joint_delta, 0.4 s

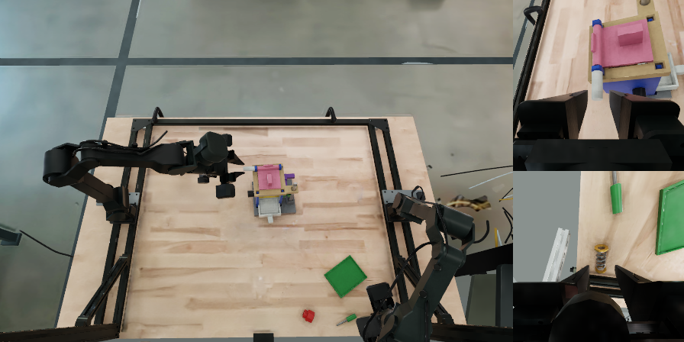R joints 65 116 84 -66 -12 52, -321 -350 59, 6 -25 -97, 98 21 0, 38. L joints 13 84 54 -15 -5 -163, 102 65 166, 24 -69 -69, -96 -7 -26, 23. Camera -302 28 1027, 42 -1 -91, 0 -100 1

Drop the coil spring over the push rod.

R504506481524500503501 L500500500500500500501
